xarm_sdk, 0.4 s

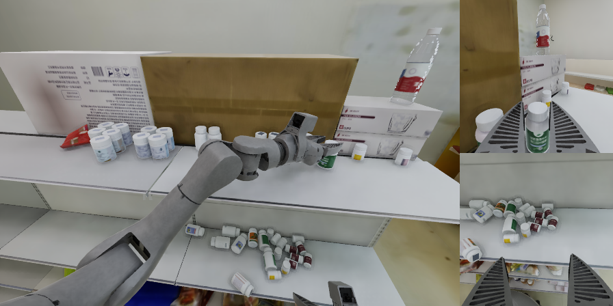R 351 -258 130, 67 1 -74, -1 -100 -2, 119. L 579 -291 591, 53 -83 -17, -85 -53 0, 49. Base. Camera 59 24 855, 86 0 -50, 0 -100 0
right.set_servo_cartesian([351.4, -257.6, 130.2, -178.2, -41.9, -1.6])
right.set_gripper_position(840)
left.set_servo_cartesian([578.8, -291.1, 591.0, -178.9, -80.4, -58.9])
left.set_gripper_position(349)
base.move(0.0, 0.0, 0.0)

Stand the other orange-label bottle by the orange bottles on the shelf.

right.set_servo_cartesian([351.3, -257.5, 130.0, -178.2, -41.9, -1.5])
left.set_servo_cartesian([575.8, -283.9, 592.2, -177.5, -80.0, -60.2])
left.set_gripper_position(358)
base.move(-0.1, 0.0, 0.0)
